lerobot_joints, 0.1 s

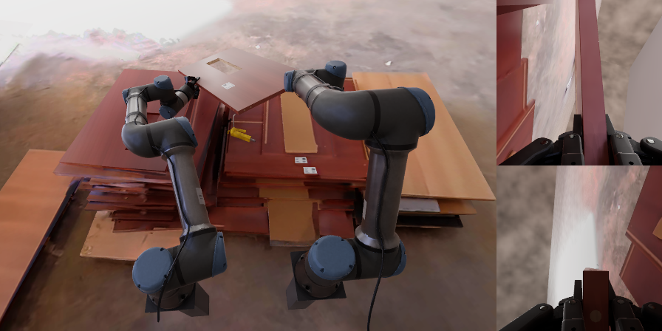R joints -89 -124 -82 -168 -98 -101, 824 -328 426, 96 15 -23, -21 -18 -96, 20. L joints -76 -165 -28 -175 -51 80, 1024 195 284, 90 -43 -12, 21 19 96, 20. Camera -198 -14 1201, 57 -2 -82, -6 -100 -2
{"right_j1.pos": -88.7, "right_j2.pos": -123.5, "right_j3.pos": -81.7, "right_j4.pos": -168.1, "right_j5.pos": -97.7, "right_j6.pos": -100.6, "right_grip.pos": 23, "left_j1.pos": -75.9, "left_j2.pos": -165.4, "left_j3.pos": -28.5, "left_j4.pos": -175.2, "left_j5.pos": -50.6, "left_j6.pos": 79.9, "left_grip.pos": 23}

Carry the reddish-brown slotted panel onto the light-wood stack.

{"right_j1.pos": -88.7, "right_j2.pos": -123.5, "right_j3.pos": -81.7, "right_j4.pos": -168.1, "right_j5.pos": -97.7, "right_j6.pos": -100.7, "right_grip.pos": 0, "left_j1.pos": -75.9, "left_j2.pos": -165.1, "left_j3.pos": -28.5, "left_j4.pos": -174.8, "left_j5.pos": -50.6, "left_j6.pos": 80.0, "left_grip.pos": 0}
